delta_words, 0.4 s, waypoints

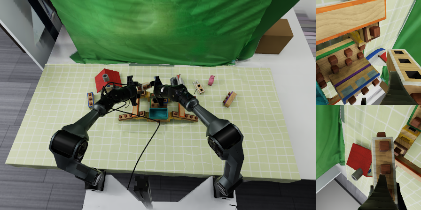R -35 810 493, -53 71 46, 15 62 -77, 53. L -90 811 513, 48 61 63, -13 -66 74, 31. Camera 977, 0 89 46, 100 0 0

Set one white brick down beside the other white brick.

R left 3 up 9 away 5 tipaway 2 tipleft 1 open 1 L right 0 tipaway 0 close 31
